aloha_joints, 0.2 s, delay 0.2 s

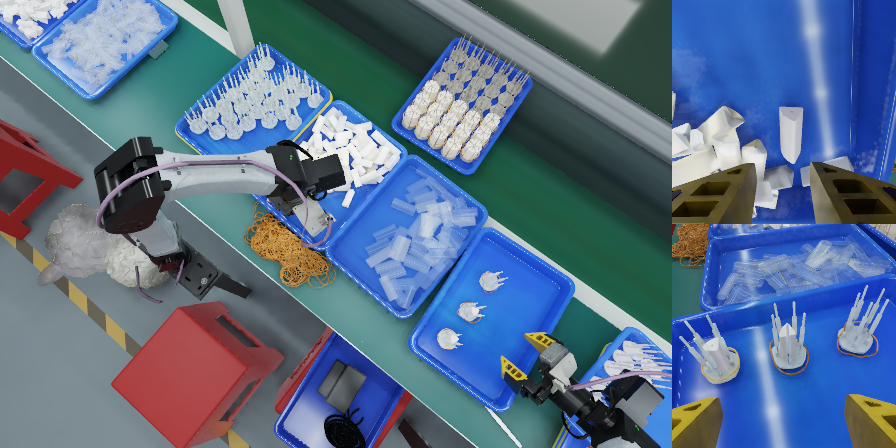R joints -7 91 49 -38 -64 -79, 290 -288 123, 19 88 -43, 98 -22 -1, 62. L joints -33 99 65 -55 -12 69, 275 265 63, 14 16 -98, -97 21 -10, 28. Camera 92 3 947, 21 16 -96, 62 -78 0
[-0.575, 1.729, 1.142, -0.959, -0.214, 1.204, 0.29, -0.130, 1.593, 0.855, -0.661, -1.122, -1.374, 0.66]

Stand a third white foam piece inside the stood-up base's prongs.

[-0.575, 1.747, 1.151, -0.979, -0.213, 1.201, 0.31, -0.130, 1.593, 0.855, -0.661, -1.122, -1.374, 0.66]
